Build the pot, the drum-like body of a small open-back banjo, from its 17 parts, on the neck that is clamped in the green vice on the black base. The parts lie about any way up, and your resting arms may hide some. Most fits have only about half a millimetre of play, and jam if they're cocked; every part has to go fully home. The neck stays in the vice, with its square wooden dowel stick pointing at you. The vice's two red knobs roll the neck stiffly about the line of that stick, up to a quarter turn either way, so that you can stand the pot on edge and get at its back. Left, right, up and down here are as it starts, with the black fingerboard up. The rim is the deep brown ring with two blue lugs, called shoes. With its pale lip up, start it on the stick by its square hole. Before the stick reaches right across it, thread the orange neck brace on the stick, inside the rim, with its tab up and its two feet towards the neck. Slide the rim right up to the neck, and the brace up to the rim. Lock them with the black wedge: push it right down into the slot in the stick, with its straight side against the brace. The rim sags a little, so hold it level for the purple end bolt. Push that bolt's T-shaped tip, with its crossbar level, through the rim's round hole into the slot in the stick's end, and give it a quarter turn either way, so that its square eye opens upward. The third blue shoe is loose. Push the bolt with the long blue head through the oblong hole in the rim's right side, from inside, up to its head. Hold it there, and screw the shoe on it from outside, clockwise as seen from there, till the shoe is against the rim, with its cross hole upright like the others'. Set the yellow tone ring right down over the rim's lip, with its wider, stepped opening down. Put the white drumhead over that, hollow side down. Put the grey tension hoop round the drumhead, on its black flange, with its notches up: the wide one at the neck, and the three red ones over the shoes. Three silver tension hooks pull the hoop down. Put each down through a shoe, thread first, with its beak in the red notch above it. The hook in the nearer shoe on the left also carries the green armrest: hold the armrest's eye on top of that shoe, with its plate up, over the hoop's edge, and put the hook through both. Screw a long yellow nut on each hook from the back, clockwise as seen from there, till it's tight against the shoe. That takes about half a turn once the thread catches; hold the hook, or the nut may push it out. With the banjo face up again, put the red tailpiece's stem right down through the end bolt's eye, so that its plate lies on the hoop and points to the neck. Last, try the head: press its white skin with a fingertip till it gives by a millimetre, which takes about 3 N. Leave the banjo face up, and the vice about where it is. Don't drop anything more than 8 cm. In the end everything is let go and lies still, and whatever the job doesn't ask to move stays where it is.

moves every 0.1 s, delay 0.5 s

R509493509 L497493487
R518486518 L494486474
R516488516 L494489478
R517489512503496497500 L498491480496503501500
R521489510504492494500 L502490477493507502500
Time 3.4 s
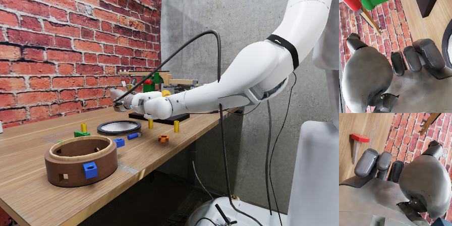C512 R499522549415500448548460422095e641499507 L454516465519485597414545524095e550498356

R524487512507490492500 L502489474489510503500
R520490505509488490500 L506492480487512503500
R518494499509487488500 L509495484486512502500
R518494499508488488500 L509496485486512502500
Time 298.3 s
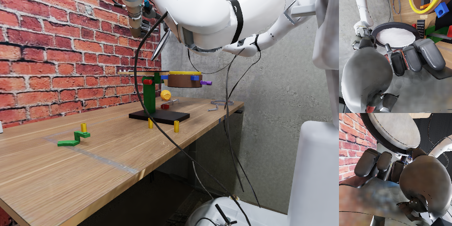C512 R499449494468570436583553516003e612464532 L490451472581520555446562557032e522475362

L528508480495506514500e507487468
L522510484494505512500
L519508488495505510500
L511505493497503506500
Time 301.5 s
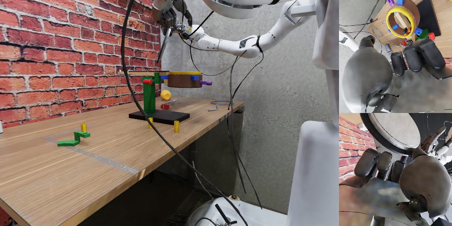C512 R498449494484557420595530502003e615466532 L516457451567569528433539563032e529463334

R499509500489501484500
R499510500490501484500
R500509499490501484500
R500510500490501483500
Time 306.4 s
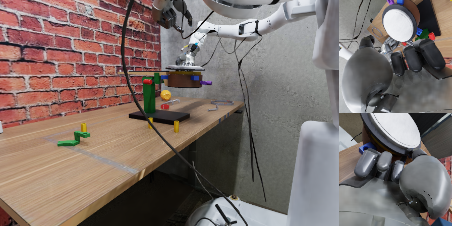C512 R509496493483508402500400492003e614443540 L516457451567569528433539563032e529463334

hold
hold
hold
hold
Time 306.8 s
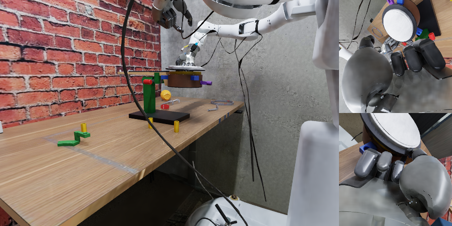C512 R509495493483508402500400492003e614442540 L516457451567569528433539563032e529463334

R501502501
R501503501
R500504500
R500505499
R500505499e501493501
R501505499e501491502
R501504501
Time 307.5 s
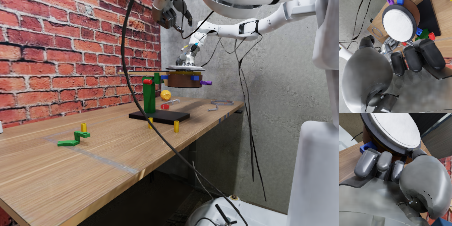C512 R509496494483508402500400492003e614442540 L516457451567569528433539563032e529463334

R500503500
R500504500
R500505500
R500505500
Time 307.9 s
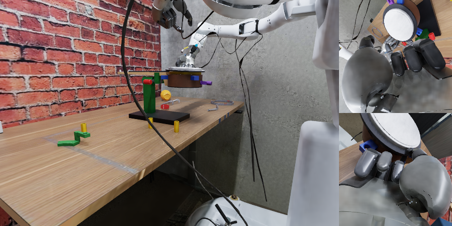C512 R509498494483508402500400492003e614442540 L516457451567569528433539563032e529463334

R501506500e500495501
R500506500e500494501
R501504500
R501503500
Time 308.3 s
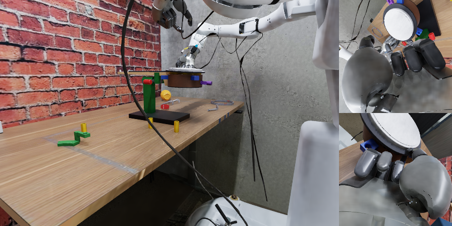C512 R509498494483508402500400492003e614441541 L516457451567569528433539563032e529463334

R501502500
R501502500
R500502500
R500502500
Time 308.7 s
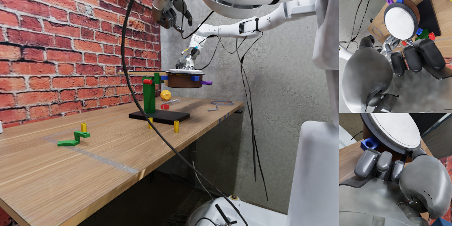C512 R509500494483507402500400493003e614440541 L516457451567569528433539563032e529463334

hold
hold
hold
hold
R501501500500500500514
R501501500499500500509
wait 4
R500499500500500500506
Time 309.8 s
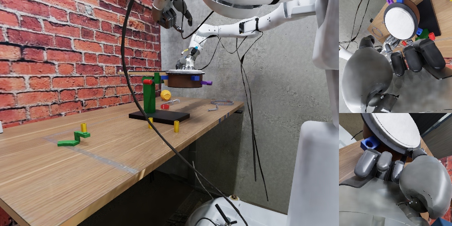C512 R509500494483508402500400492006e614440541 L516457451567569528433539563032e529463334

R500499500500500500506
R500499503
R500499505
R501498510
R502498511
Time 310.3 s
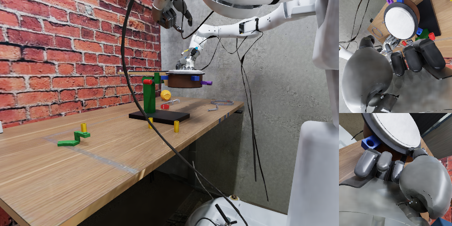C512 R509501494483507402500400493008e614440541 L516457451567569528433539563032e529463334

R501498510
R501498508
R501498507e500491501
R501499508e501490501
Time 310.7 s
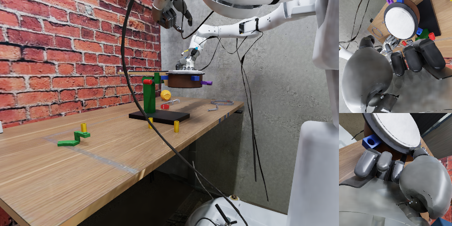C512 R509501495483507402500400493011e614440541 L516457451567569528433539563032e529463334

R501499510
R501499510
R500499506
R500499502
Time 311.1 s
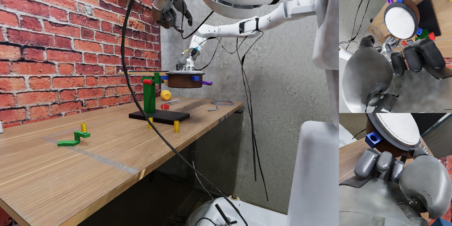C512 R510500498483507402500400493011e615439541 L516457451567569528433539563032e529463334

hold
hold
R501488508
R502478515
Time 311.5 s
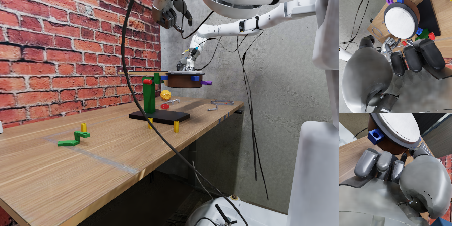C512 R510500501483507402500400493011e615437541 L516457451567569528433539563033e529463334

R500482513
R499491506
R500498501
hold
hold
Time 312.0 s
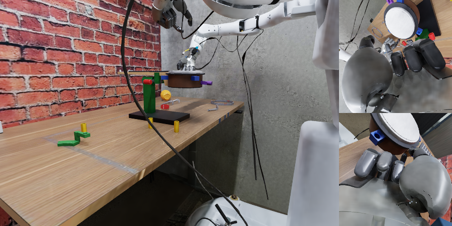C512 R511498503484507402499400493011e615436541 L516457451567569528433539563033e529463334

R499500501e501500500
R497502504502500501500e501501500
R495505509504501503500e502503500
R492507514505502504500e503504501
R490511520507503504500e503506500
R488512525509503505500e503507500
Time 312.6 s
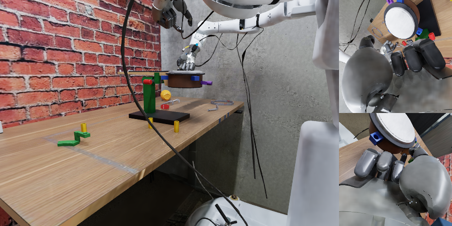C512 R511495505483507402500400493011e615434542 L516457451567569528433539563033e529463334

R486513531511504507500e504508500
R484513536512504508500e505509501
R484513540514504508500e505510500
R483511544515505508500e505511500
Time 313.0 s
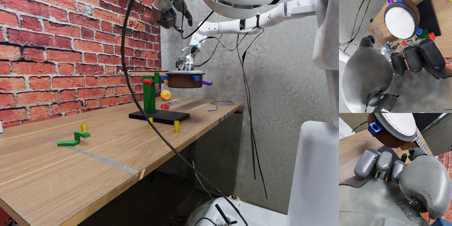C512 R509497510481512403504401487011e616435542 L516457451567569528433539563033e529463334

R483509549516505509500e507512500
R484507553518505510500e508513500
R486504557519505511500e510513500
R488500559520505511500e510514500
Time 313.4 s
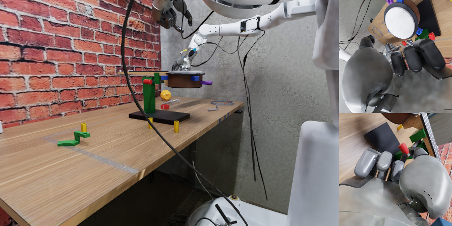C512 R503502523475527407512405470011e617438542 L516457451567569528433539563033e529463334

R490496559521505511500e510514500
R492491560523505511500e511514499
R495487560524504511500e512514499
R498483557524503511500e513514499
